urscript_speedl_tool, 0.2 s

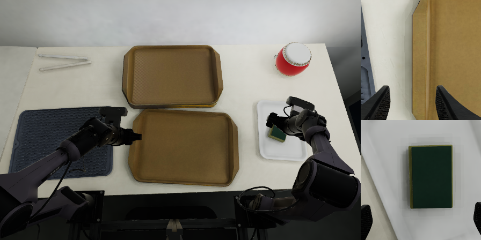R 414 832 295, 11 96 26, 92 0 -40, 100. L -185 810 246, 10 96 24, 99 -9 -5, 47. Camera 942, 2 93 36, 100 -2 0

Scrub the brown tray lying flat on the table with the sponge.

speedl(in_tool([0.004, 0.010, 0.029, 0.00, -0.10, 0.01]), a=5) # right
rq_move(0) # right
speedl(in_tool([0.003, 0.000, 0.001, 0.00, 0.00, 0.00]), a=5) # left
rq_move(138) # left
